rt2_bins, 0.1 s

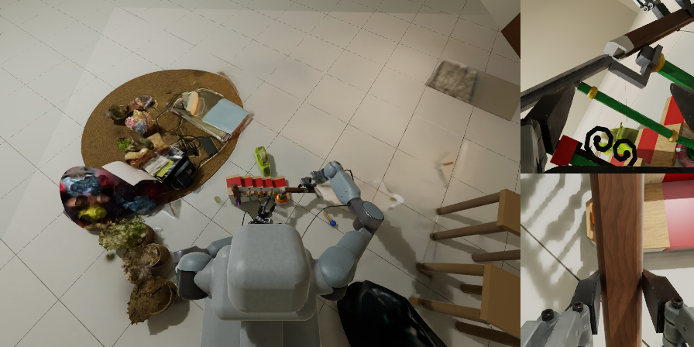R 490 -250 149, -10 49 -87, 98 19 0, 33. L 396 -71 206, 82 -57 8, -23 -45 -86, 79. Camera 27 25 1453, 41 -1 -91, 0 -100 2

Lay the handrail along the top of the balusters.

0 128 131 130 129 128 129 254 128 128 128 128 128 128 54
